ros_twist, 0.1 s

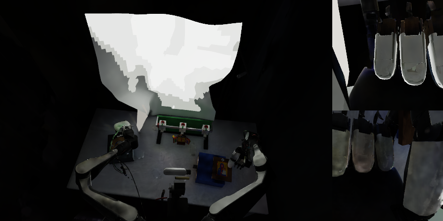R 306 -350 79, -25 92 -31, -8 30 95, 10, tips 44 90 67, 46 54 72, 26 76 7, 41 75 -7, 54 72 -21. L 503 272 123, 30 -41 -86, 81 58 0, 40, tips 45 -103 69, 44 -38 72, 25 -71 7, 30 -78 -17, 50 -69 -22. Camera -93 22 1288, 56 0 -83, -2 -100 -2

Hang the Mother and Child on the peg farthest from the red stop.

right_twist: {linear: {x: -0.004, y: 0.007, z: 0.002}, angular: {x: 0.02, y: 0.03, z: 0.00}}
right_gripper: {position: 0.000}
right_thumb: {thumb_x: 0.000, thumb_y: 0.000, thumb_z: 0.000}
right_index: {index_x: 0.000, index_y: 0.000, index_z: 0.000}
right_middle: {middle_x: 0.000, middle_y: 0.000, middle_z: 0.000}
right_ring: {ring_x: 0.000, ring_y: 0.000, ring_z: 0.000}
right_little: {little_x: 0.000, little_y: 0.000, little_z: 0.000}
left_twist: {linear: {x: 0.000, y: 0.000, z: 0.000}, angular: {x: 0.00, y: 0.00, z: 0.00}}
left_gripper: {position: 0.045}
left_thumb: {thumb_x: 0.000, thumb_y: 0.000, thumb_z: 0.000}
left_index: {index_x: 0.000, index_y: 0.000, index_z: 0.000}
left_middle: {middle_x: 0.000, middle_y: 0.000, middle_z: 0.000}
left_ring: {ring_x: 0.000, ring_y: 0.000, ring_z: 0.000}
left_little: {little_x: 0.000, little_y: 0.000, little_z: 0.000}
